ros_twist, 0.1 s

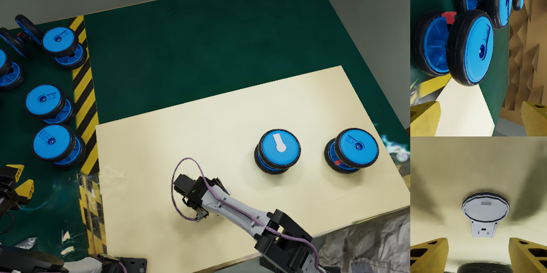R 251 -37 27, 24 -39 -89, 80 60 -5, 51. L 254 573 174, 89 -16 -43, 43 -5 90, 68. Camera 109 26 956, 35 2 -93, 5 -100 0

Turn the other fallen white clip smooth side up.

right_twist: {linear: {x: -0.004, y: -0.003, z: -0.038}, angular: {x: -0.01, y: 0.01, z: 0.03}}
right_gripper: {position: 0.051}
left_twist: {linear: {x: 0.000, y: 0.000, z: 0.000}, angular: {x: 0.00, y: 0.00, z: 0.00}}
left_gripper: {position: 0.069}
